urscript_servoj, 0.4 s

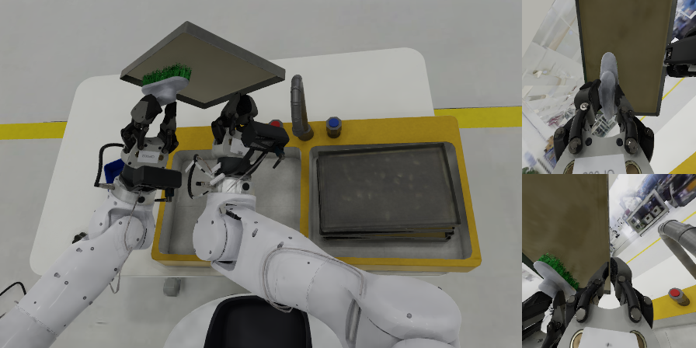R joints -54 -77 10 -68 12 10 -73, 557 -56 309, 96 -7 28, 17 -66 -73, 2. L joints 76 -79 -57 -67 121 40 36, 521 62 352, 71 -44 55, 17 -65 -74, 22. Camera 145 -211 867, 42 17 -89, 4 -98 -17
servoj([-0.9349, -1.3360, 0.1727, -1.1874, 0.2098, 0.1804, -1.2687]) # right
rq_move(249) # right
servoj([1.3312, -1.3800, -0.9913, -1.1641, 2.1183, 0.6985, 0.6222]) # left
rq_move(205) # left

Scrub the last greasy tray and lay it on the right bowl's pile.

servoj([-0.9343, -1.3360, 0.1741, -1.1874, 0.2098, 0.1802, -1.2703]) # right
rq_move(255) # right
servoj([1.3724, -1.4238, -1.0080, -1.2849, 2.2590, 0.6489, 0.4979]) # left
rq_move(255) # left
